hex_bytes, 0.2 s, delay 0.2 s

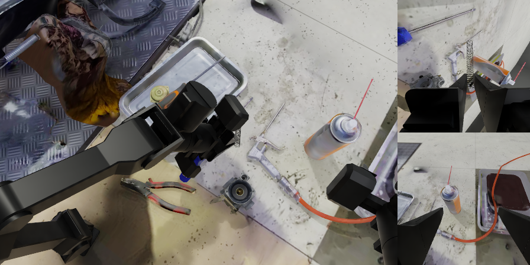R 306 478 67, 37 65 66, 87 1 -49, 86. L 73 609 177, 71 68 15, 55 -68 48, 8. Camera 749, 0 95 30, 100 0 0

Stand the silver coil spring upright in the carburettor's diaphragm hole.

8008008008008008000157347CC7AD80E7A65E5FFF
